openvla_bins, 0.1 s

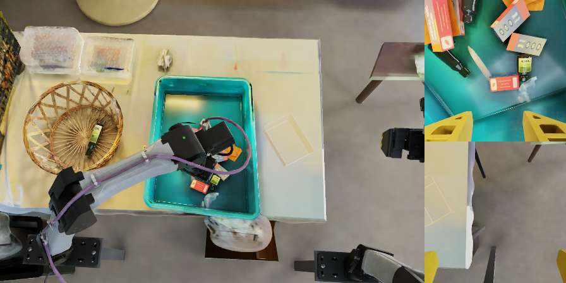R 440 -3 844, -1 -15 99, 100 3 1, 93. L -38 66 1009, 6 22 97, 88 44 -16, 36. Camera 1116, 0 -30 -95

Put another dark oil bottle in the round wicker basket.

128 128 128 128 128 128 255 132 130 130 128 128 129 99
